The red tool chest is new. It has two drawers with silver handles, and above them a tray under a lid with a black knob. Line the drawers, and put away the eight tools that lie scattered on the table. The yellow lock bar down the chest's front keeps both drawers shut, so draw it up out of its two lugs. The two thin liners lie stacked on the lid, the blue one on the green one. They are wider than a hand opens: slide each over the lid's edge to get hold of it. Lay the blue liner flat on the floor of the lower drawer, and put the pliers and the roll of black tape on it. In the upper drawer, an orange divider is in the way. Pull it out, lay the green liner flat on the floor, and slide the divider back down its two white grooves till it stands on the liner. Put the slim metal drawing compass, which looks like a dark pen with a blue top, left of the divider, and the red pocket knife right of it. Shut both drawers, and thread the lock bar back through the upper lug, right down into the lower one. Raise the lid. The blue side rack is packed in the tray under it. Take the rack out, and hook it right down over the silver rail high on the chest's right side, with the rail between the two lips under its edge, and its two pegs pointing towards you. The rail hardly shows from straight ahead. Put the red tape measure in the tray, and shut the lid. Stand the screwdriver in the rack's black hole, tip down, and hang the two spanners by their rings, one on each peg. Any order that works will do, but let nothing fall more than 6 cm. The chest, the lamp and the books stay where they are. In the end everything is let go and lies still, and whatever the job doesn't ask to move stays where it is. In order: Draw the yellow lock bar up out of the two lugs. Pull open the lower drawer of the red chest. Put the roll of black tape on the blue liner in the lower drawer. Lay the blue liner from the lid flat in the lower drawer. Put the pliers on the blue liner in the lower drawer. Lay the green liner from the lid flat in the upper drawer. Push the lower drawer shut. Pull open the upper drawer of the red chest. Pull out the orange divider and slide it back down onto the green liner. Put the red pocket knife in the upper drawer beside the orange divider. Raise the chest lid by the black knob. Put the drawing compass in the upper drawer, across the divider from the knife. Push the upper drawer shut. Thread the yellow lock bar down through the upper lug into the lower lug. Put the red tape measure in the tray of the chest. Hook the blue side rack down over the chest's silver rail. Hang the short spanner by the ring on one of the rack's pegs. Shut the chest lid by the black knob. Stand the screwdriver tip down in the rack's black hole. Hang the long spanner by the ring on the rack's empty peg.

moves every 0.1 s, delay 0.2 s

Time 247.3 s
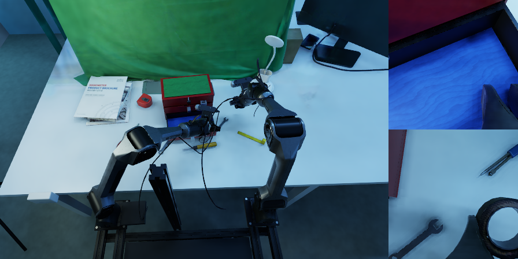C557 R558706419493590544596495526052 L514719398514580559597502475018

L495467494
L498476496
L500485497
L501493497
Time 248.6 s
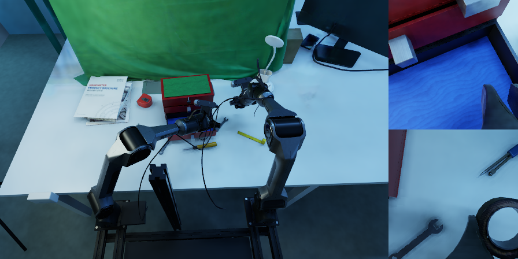C557 R558706419493590544596495526052 L512710396513580558597502475018

R486498485501496500490 L477499498498501501539
R473497470501492500490 L456500496495502502524
R462496459502489500490 L440501495493502502505
R450496456503486500490 L428501493491502503500
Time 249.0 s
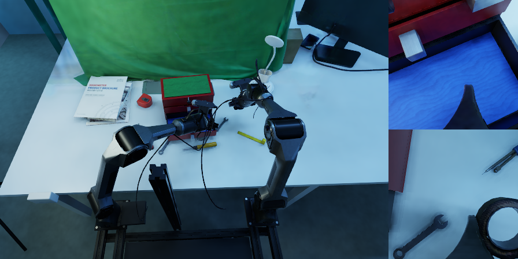C557 R554706415492590544595494529052 L506708394513582556596503474057

R443497458503485500490 L424501492491503503500
R436502473503484500490 L423501490491504503500
R432506487503484500490 L423501490491504502500
R435510503504485500490 L423501489491504502500
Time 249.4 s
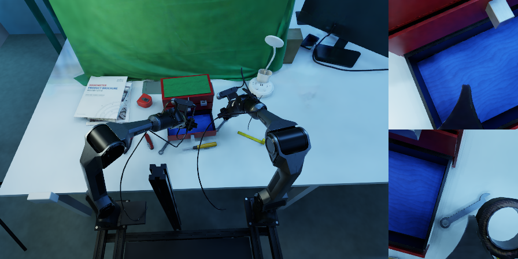C557 R533705400483589543587494548052 L478706390511588545596503471057

R439513515503487500490 L423501489490504503500
R452511518503491500490 L423500489490503503500
R465508516502493500490 L422501487490503504500
R481505510502496500490 L422504485489504504500
